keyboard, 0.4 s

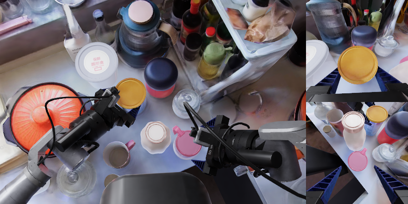R 136 919 125, -56 81 17, 29 0 96, 103. L -77 969 288, 60 44 67, 75 0 -66, 85. Camera 1060, 0 96 27, 100 0 0

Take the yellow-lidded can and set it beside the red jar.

L> f1 z18
